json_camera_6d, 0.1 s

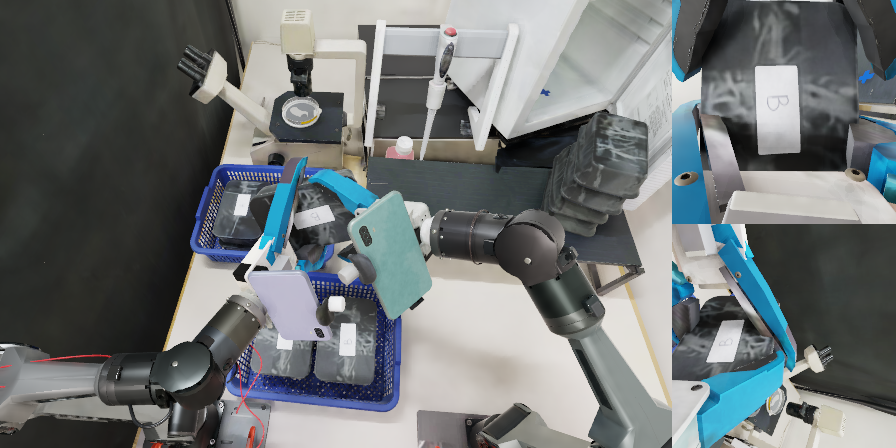R -8 -15 621, -79 -10 61, -31 -78 -54, 120. L -45 -16 644, 49 -62 62, 31 78 54, 118. Camera 915, 0 -53 -85
{"right": {"position": [-0.008, -0.015, 0.621], "rotation": [-0.531, 0.613, -0.585, -0.314, -0.784, -0.536], "gripper": 0.120}, "left": {"position": [-0.045, -0.016, 0.644], "rotation": [0.817, 0.075, -0.572, 0.307, 0.783, 0.541], "gripper": 0.118}}

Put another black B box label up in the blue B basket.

{"right": {"position": [-0.008, -0.015, 0.621], "rotation": [-0.531, 0.613, -0.585, -0.314, -0.784, -0.536], "gripper": 0.104}, "left": {"position": [-0.045, -0.016, 0.644], "rotation": [0.817, 0.075, -0.571, 0.307, 0.783, 0.542], "gripper": 0.101}}
